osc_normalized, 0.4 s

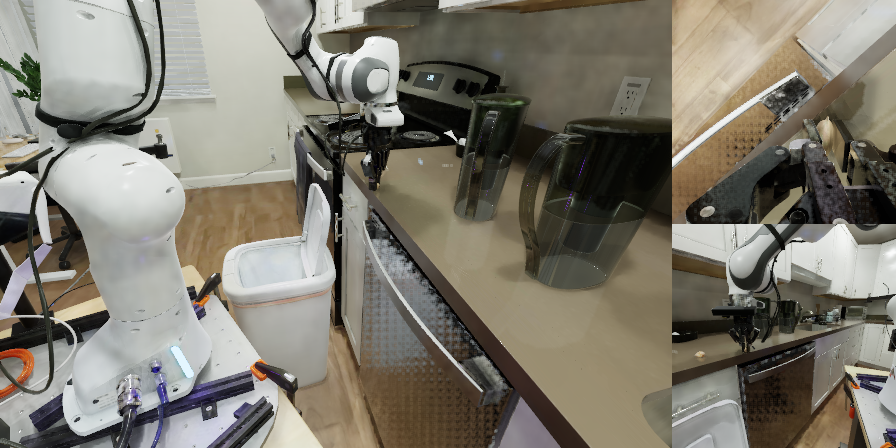R 585 86 15, 0 0 -100, 93 36 0, 16. Camera -15 -499 349, 55 69 -48, 78 -62 0

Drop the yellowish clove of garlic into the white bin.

[-0.041, 0.077, 0.284, 0.000, 0.000, 0.000, 1.00]
